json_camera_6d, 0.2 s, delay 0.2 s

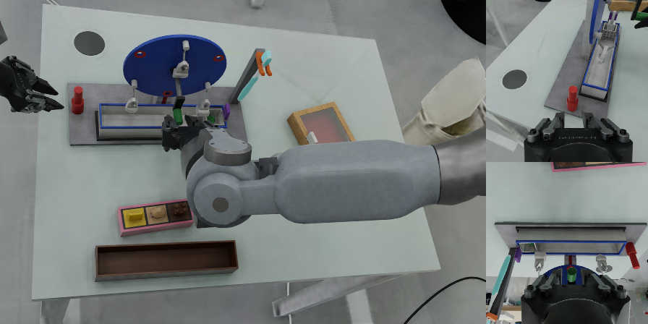R -114 -75 872, -33 -37 87, -94 3 -34, 31. L -332 -112 889, 31 12 94, 45 86 -25, 29. Camera 880, 31 -42 -86
{"right": {"position": [-0.114, -0.075, 0.872], "rotation": [-0.103, 0.930, 0.353, -0.939, 0.027, -0.343], "gripper": 0.031}, "left": {"position": [-0.332, -0.112, 0.889], "rotation": [0.838, -0.504, -0.209, 0.451, 0.856, -0.254], "gripper": 0.029}}

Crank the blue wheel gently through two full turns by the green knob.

{"right": {"position": [-0.114, -0.075, 0.872], "rotation": [-0.102, 0.931, 0.349, -0.938, 0.027, -0.345], "gripper": 0.000}, "left": {"position": [-0.331, -0.113, 0.887], "rotation": [0.836, -0.505, -0.217, 0.450, 0.855, -0.257], "gripper": 0.029}}
